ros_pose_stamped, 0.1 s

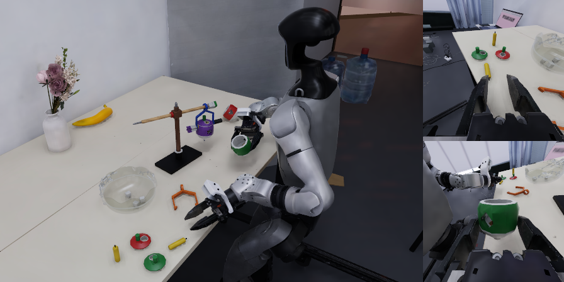R 181 2 87, -17 95 -28, 97 11 -22, 60. L 155 328 47, 52 78 -35, 85 -52 10, 32. Camera -264 889 718, 46 -72 -52, -84 -54 0
right_pose: {position: {x: 0.1815, y: 0.0020, z: 0.0869}, orientation: {x: -0.580, y: -0.550, z: -0.330, w: 0.502}}
right_gripper: {position: 0.0600}
left_pose: {position: {x: 0.1551, y: 0.3278, z: 0.0468}, orientation: {x: -0.701, y: -0.429, z: -0.516, w: 0.243}}
left_gripper: {position: 0.0316}

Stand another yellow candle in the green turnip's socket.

right_pose: {position: {x: 0.1814, y: 0.0020, z: 0.0866}, orientation: {x: -0.581, y: -0.550, z: -0.329, w: 0.502}}
right_gripper: {position: 0.0455}
left_pose: {position: {x: 0.1509, y: 0.3305, z: 0.0425}, orientation: {x: -0.701, y: -0.450, z: -0.485, w: 0.267}}
left_gripper: {position: 0.0308}
